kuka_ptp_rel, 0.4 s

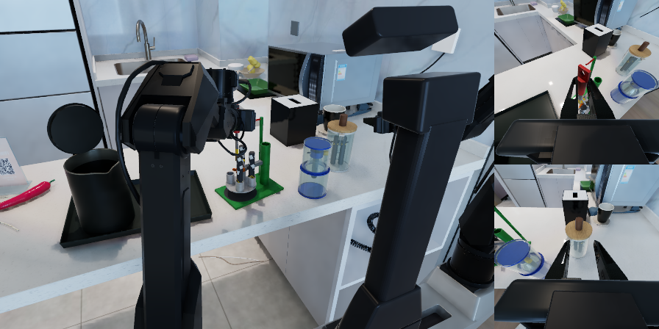R joints 4 80 -21 -47 -5 1, 351 -315 208, 97 0 -26, 0 -100 0, 41. L joints -32 105 -66 -25 -2 1, 431 59 241, 79 -54 -30, -56 -83 0, 16. Camera -278 333 533, 80 -34 -49, -39 -92 0

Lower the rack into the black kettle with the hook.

R: GRIP(41.7)
L: PTP_REL {A1 -0.06, A2 0.04, A3 0.15, A4 -0.22, A5 0.07, A6 -0.02}
L: GRIP(0.0)
